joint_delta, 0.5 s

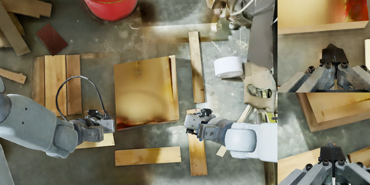R joints -19 37 -86 93 28 -12 15, 306 -167 36, 38 36 -85, 92 -23 32, 0. L joints -8 -66 128 -92 -53 2 -30, 316 106 33, 31 -38 -87, -94 0 -33, 0. Camera 132 12 1330, 20 -1 -98, -6 -100 0

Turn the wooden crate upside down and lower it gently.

R542544473431398532426500 L523488489541507482495500
